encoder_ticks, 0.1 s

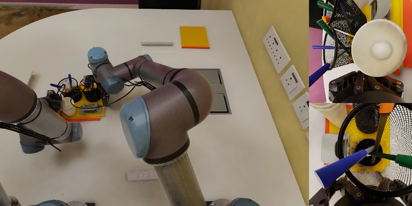R joints 120 -45 79 -125 -88 118, 559 214 -1, 0 3 -100, 100 5 0, 88. L joints 96 -58 137 -209 -94 -87, 529 457 14, 64 2 -76, -76 -4 -64, 0. Camera -10 5 857, 53 -3 -85, -2 -100 3
3418,1532,2943,630,1046,3392,88,3144,1385,3609,-328,981,1064,0

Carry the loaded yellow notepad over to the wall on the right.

3423,1536,2935,636,1046,3396,88,3136,1378,3614,-324,986,1057,0
